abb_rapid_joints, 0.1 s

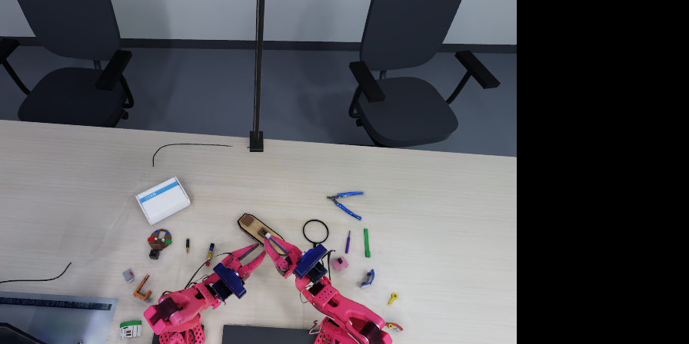R joints -45 -39 69 -30 91, 179 -6 167, 72 70 0, 70 -72 -1, 10. L joints 45 -23 81 -59 -87, 168 13 131, 72 -70 1, 70 72 -1, 21. Camera -105 24 878, 57 0 -82, 4 -100 3
T_ROB_R: MoveAbsJ [-45.0,-39.4,69.1,-29.5,91.1], vmax, fine, tool0;
T_ROB_R: g_MoveTo 9.6;
T_ROB_L: MoveAbsJ [45.4,-23.1,81.1,-58.8,-87.1], vmax, fine, tool0;
T_ROB_L: g_MoveTo 21.3;

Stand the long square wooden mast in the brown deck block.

T_ROB_R: MoveAbsJ [-45.0,-39.4,69.1,-29.6,91.1], vmax, fine, tool0;
T_ROB_R: g_MoveTo 0.0;
T_ROB_L: MoveAbsJ [45.9,-23.3,81.6,-58.5,-87.0], vmax, fine, tool0;
T_ROB_L: g_MoveTo 20.1;
